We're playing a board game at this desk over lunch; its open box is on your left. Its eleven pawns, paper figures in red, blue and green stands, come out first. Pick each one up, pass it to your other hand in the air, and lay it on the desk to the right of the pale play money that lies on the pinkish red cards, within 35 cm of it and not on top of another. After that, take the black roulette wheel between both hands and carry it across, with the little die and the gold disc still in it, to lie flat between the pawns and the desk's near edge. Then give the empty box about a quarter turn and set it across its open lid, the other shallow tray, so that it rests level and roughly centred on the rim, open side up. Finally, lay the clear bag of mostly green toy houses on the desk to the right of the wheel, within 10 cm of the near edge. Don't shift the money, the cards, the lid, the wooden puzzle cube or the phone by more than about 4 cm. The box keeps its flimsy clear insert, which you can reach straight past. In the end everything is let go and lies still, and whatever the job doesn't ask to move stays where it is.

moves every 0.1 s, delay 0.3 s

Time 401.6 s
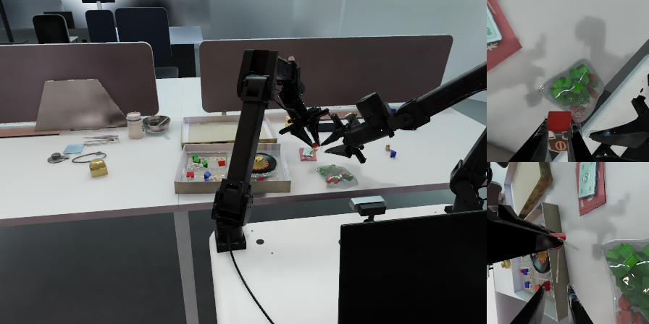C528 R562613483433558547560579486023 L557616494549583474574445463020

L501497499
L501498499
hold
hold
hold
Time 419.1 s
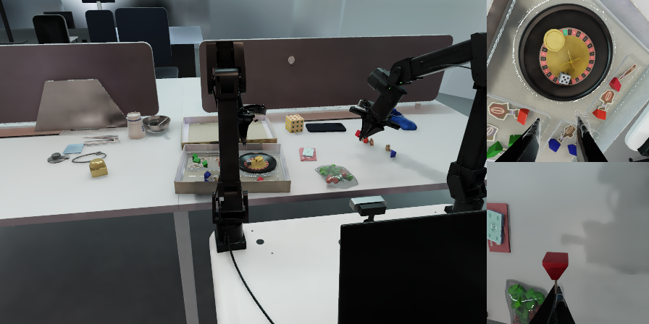C528 R600617510468594513595532499002 L495614495517597484551477417034

R528507505494494488499 L465508500506510506500
R525507504494494489499 L469508500505510506500
R522507503495494491499 L473508500504509505500
R518506501496495492499 L477506500504507504500
R511503499497497495499 L486503500502504503500
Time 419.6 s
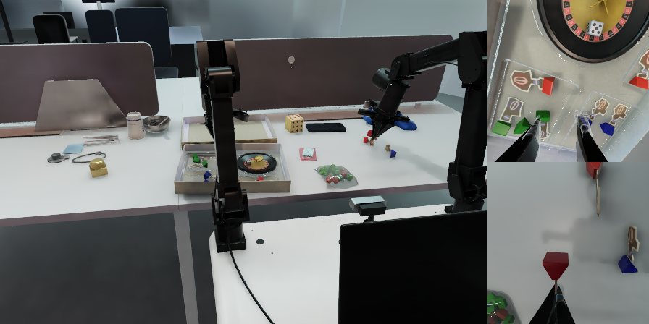C528 R612620516484599505599516506002 L480617495509599491540488409034

R508504498497498495499 L489504500502504504500
R507506498497498495499 L489506500502504504500
R508507498497498494499 L488506500503504504500
R507506498497498494499 L488505500503504503500
R506505498497498495499 L489505500502504503500
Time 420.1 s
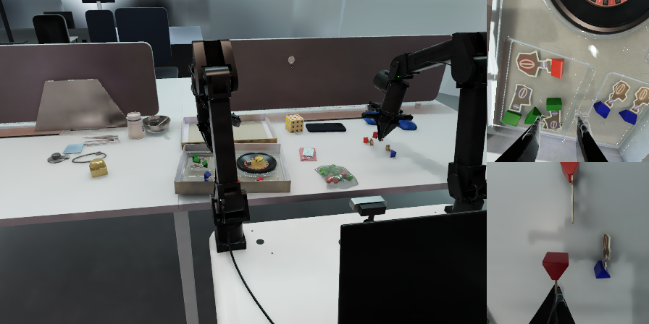C528 R617622517492600501599508512002 L474619495505600495532494405034

R506505498497498495499 L489505500502503503500
R506505498497498495499 L489505499502503504500
R505503497498498496499 L491504500501502503500
R503502496498499497499 L494502500
R502501496 L496502499
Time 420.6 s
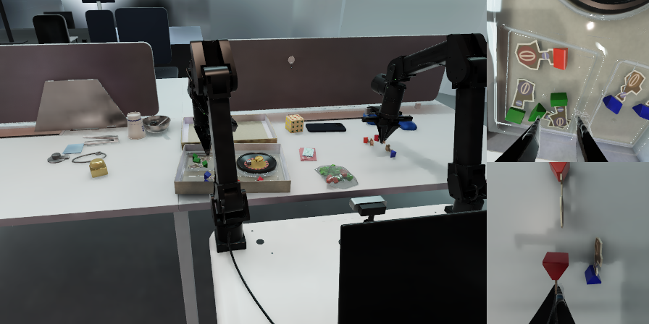C528 R620624519498600499599502515002 L471621495503600499527498404034

R501500496 L496502499
R501500496 L496502499
R501500496 L496502499
R501500497 L498502499
R501500498
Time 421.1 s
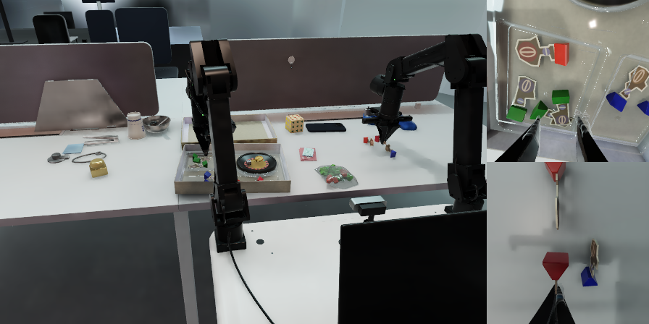C528 R620625518500600498599500516002 L470621495502600500526499403034

hold
hold
hold
R500510500 L500513500
R500520499 L499525500
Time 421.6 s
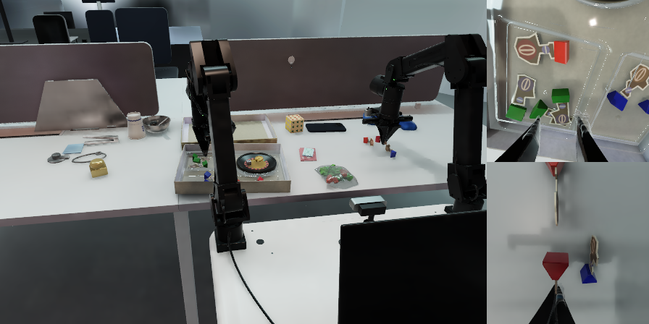C528 R620625518501600497599500516002 L469621495501600499526499403034

R500523500 L499527501
R500519502 L499522502
R500512503 L499514503
R500508501 L499509502
R500504501 L500505501
R500503501 L500503500
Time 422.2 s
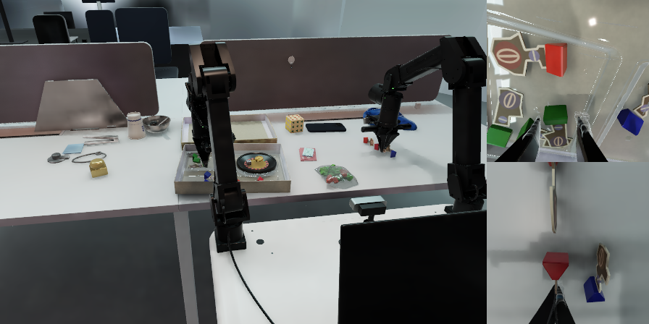C528 R620633517501600497599500516002 L469632494501600499526499403034

R500502501500500501523 L500501500500501500475
R500502500500500501523 L500500500500501500475
R500501500500500500517 L500500500500501500486
L500500500500500500489
L500501500500500500489
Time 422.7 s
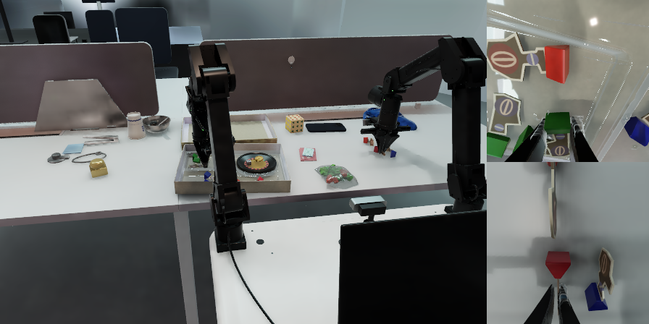C528 R620634517501600497599500516021 L469633495501600499526499403021

L500500500500500500489
hold
R500486500 L500486500
R500472500 L500472500
R495467497502502504500 L508466500498497499490
R490470493503505508500 L516467498496493497490
R483478488502506511500 L527475496494491495490
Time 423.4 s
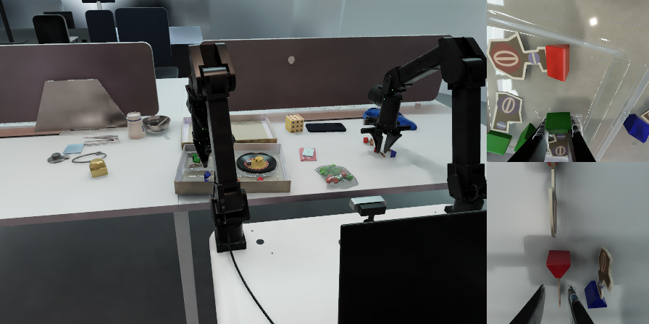C528 R620630518501600497599500516024 L469629495501600499526499403021

R479483485502506511500 L533481495494490495490
R476486484503506511500 L537487496494490494490
R474486486504507512500 L537489497494489494490
R474487487504507512500 L537491498494489495490
R474488487504507512500 L538493497493489495490
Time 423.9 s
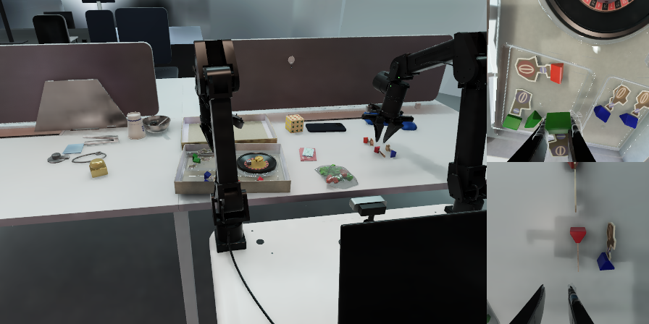C528 R614620513488599502599512508024 L480618495505600493535492407021

R474489486504507512500 L538494497493489495490
R473490487504507512500 L538494497494488495490
R473490487504507512500 L538495498494489495490
R473491488504508512500 L539496498494489494490
R473491488504508512500 L538496498493489494490
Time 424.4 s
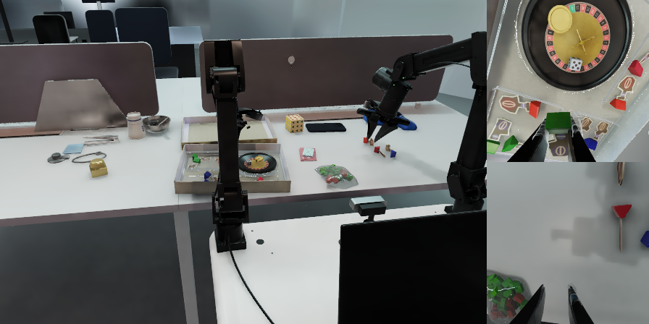C528 R603616505473596510596528499024 L496615495513598486547481414021

R472491488504507512500 L538496498493489495490
R472491488504507512500 L539496498494489495490
R472491488505507513500 L539497497494489495490
R473491489505507513500 L539496498494489495490
R473491490505508512500 L538497498493489495490
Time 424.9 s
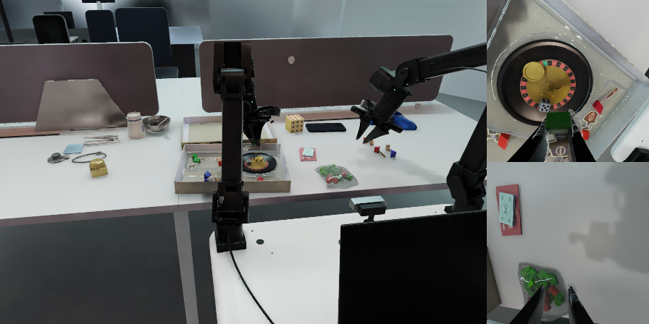C528 R592613498459589518590543492024 L514615495523595480558470424021

R473492491505508512500 L538497498493489495490
R473492491505508512500 L538497498493489495490
R473492492505508512500 L539497498494489495490
R473492492505508512500 L539498499494489494490
R473492493505508512500 L539498500494489494490
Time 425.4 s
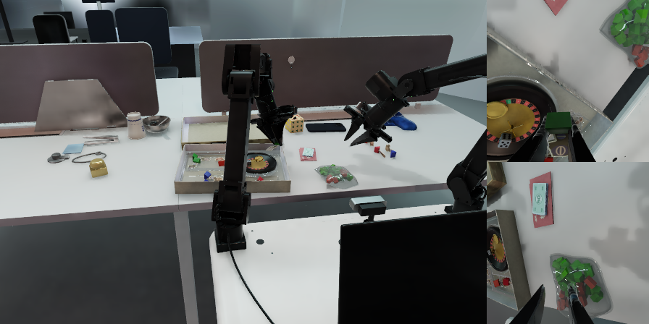C528 R580612491447580528580558486024 L531614494532592475566460436021

R475492494505508511500 L536498500495490495490
R482493498504506509500 L526497500496493496490
R485494500503506508500 L521497500497494496490
R486495499503505508500 L519498501497494497490
R486496498503504507500 L520498500497494497490
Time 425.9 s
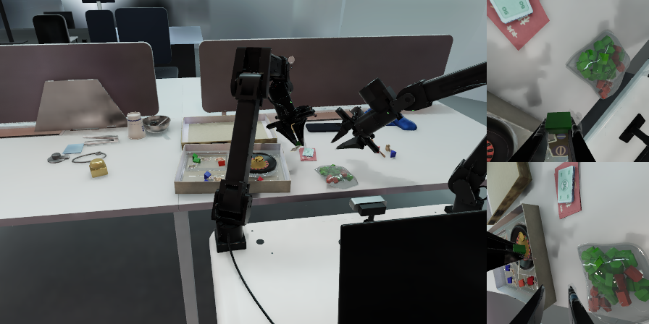C528 R569611485439570537570570483024 L546615493540587473571452449021

R488496500503504506500 L517498499497495497490
R490496502503504506500 L514497500497496497490
R492497503503504506500 L512497500497496497490
R492497503503503506500 L512498500497496497490
R492497503503503505500 L511497500498496497490
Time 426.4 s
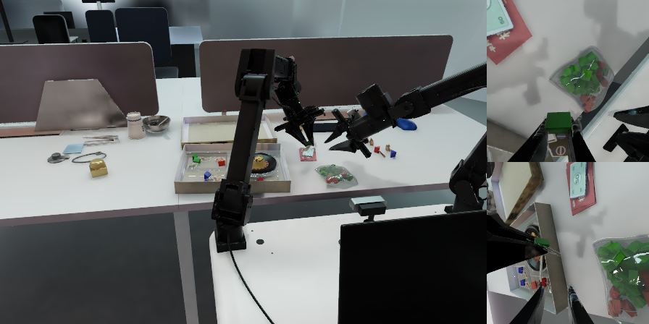C528 R564611484436564542563575481024 L553615493545585473573448456021

R492497502503503505500 L511498500498496497490
R493496502502503505500 L510497499498497497490
R496496502502502504500 L507497499499498498490
R498496503501501502500 L504498499
R498496502 L503498499
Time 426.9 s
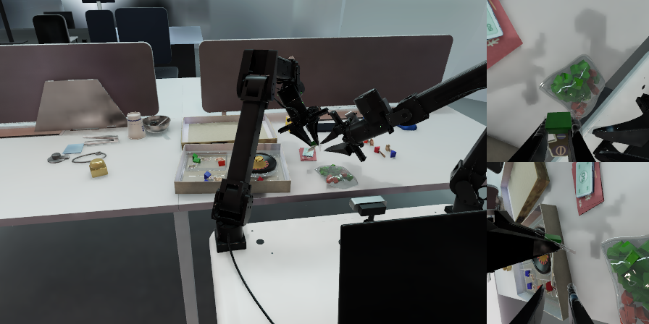C528 R561612484434560546558579481024 L556615494548583473574445462021

R498496502 L503498499
R498496502 L503497499
R499497502 L502497499
R499497501 L501498500
R499497501
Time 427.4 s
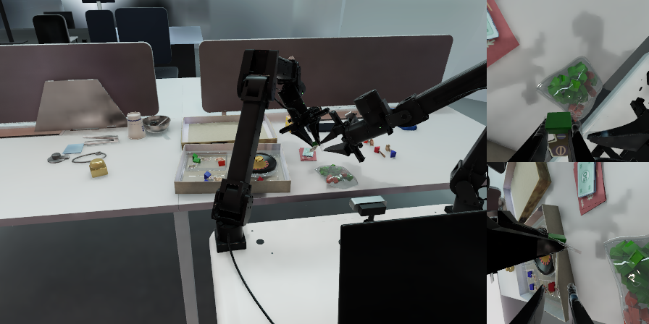C528 R561612484434559547557580481024 L557615493549583473574444463021

R499498501
hold
hold
hold
hold
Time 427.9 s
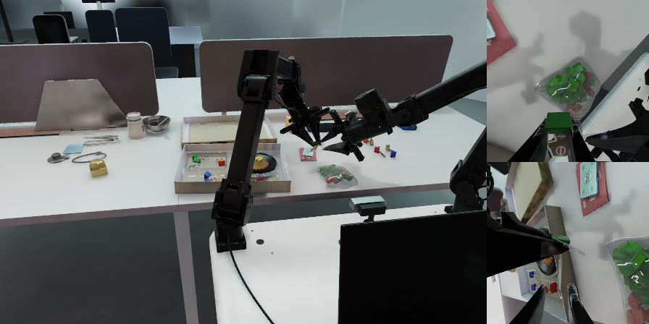C528 R561611484434558547557580481024 L557615493549583473574444463021

R493506508501500501500
R487513516
R486512514
R488506509
R492502504
R496502501
R498501500501499500476
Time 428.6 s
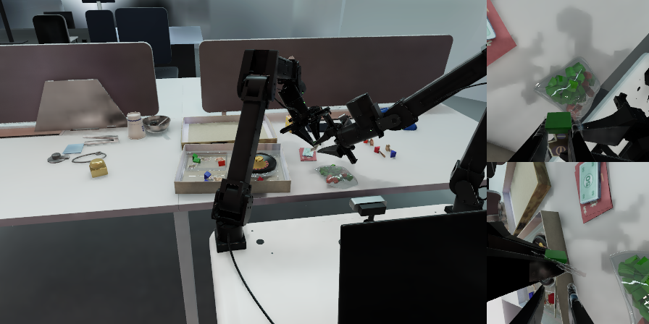C528 R557616489434557548556581481024 L557615493549583473574444463021

R499500500501499500476
R499500500500499500488
R499498500
R498498499
R498498500
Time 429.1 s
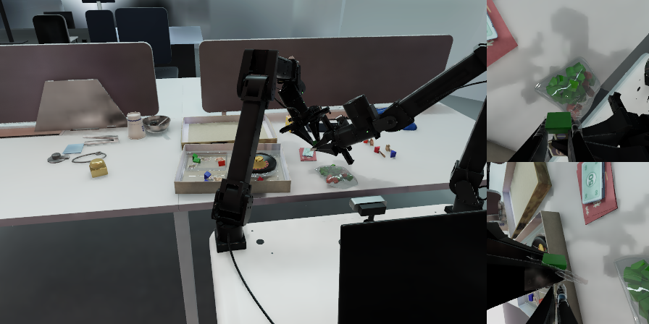C528 R556617490434558548556580481005 L557614494549583473574444463021

R499498500 L500500499499500500515
R499498500 L500499499499500500515
L494489503500500499511
R501501500 L487481507
R508502505498498495496 L474484504503506501500
R514502510497496491496 L466492498505513503500
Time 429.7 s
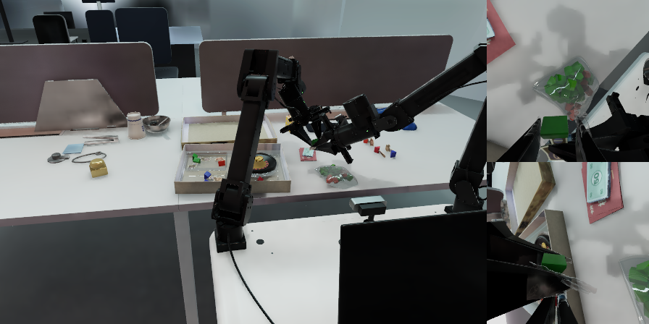C528 R555616490433556548555581482005 L557613493550582473574443463034

R521503514496494488496 L461499494506517505500
R524505514495492487496 L461500494508519504500
R526505515495492487496 L460502493509519504500
R525505514495492487496 L460504492509519504500
R524506514495491487496 L460504492508519504500
